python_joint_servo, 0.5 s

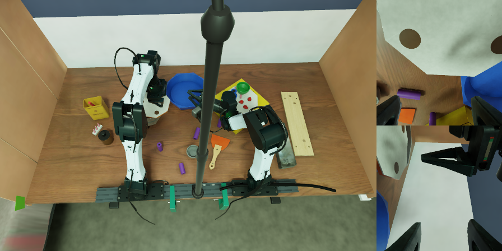R joints 22 106 43 63 -41 -89, 390 14 197, 51 86 -3, 2 2 100, 39. L joints -11 117 114 -85 11 -90, 389 151 176, -1 -18 -98, 99 -16 2, 62. Camera -189 46 992, 47 -1 -88, -4 -100 0
right.servo_j([0.387, 1.851, 0.750, 1.106, -0.722, -1.557])
right.gripper.move(0.039)
left.servo_j([-0.196, 2.043, 1.998, -1.486, 0.190, -1.578])
left.gripper.move(0.062)

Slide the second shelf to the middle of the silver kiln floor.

right.servo_j([0.331, 1.801, 0.776, 1.028, -0.788, -1.562])
right.gripper.move(0.040)
left.servo_j([-0.321, 2.155, 1.991, -1.391, 0.232, -1.656])
